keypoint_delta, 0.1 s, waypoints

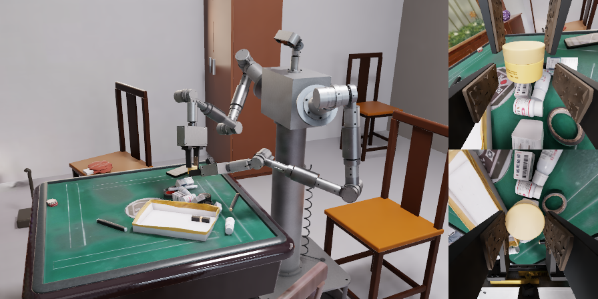R -135 693 1712, 1 94 -34, 59 27 76, 38. L -117 723 1691, -82 34 46, 55 26 79, 57. Camera 862, 0 34 94, 100 0 0

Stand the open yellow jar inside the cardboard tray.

R500500500506504510493498493 L485502509501500500501500500
